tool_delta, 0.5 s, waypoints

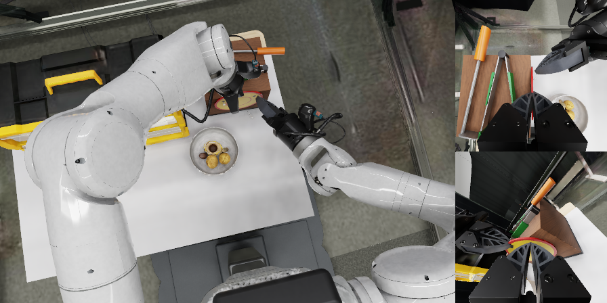R 82 891 304, -61 24 76, 55 82 18, 0. L 27 861 321, 28 96 6, 18 0 -98, 3. Camera 1025, 0 98 20, 100 0 0

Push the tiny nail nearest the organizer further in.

R452467506488522486501 L500500500500500500497
